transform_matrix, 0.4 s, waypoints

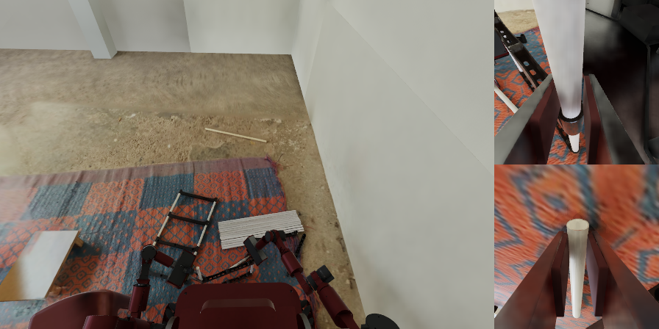R 501 -57 21, -4 39 -92, -84 -52 -18, 12. L 317 189 239, -30 -82 -48, -94 34 -1, 16. Camera -50 1 1460, 68 -4 -73, -3 -100 3
right matrix: 0.546 -0.837 -0.040 0.501 -0.764 -0.517 0.386 -0.057 -0.344 -0.180 -0.922 0.021; gripper: 0.012
left matrix: -0.171 -0.939 -0.298 0.317 -0.451 0.344 -0.824 0.189 0.876 -0.006 -0.482 0.239; gripper: 0.016

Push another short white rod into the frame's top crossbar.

right matrix: 0.547 -0.836 -0.044 0.503 -0.760 -0.518 0.393 -0.059 -0.351 -0.181 -0.919 0.022; gripper: 0.000
left matrix: -0.171 -0.939 -0.298 0.316 -0.452 0.344 -0.823 0.189 0.876 -0.006 -0.483 0.239; gripper: 0.015
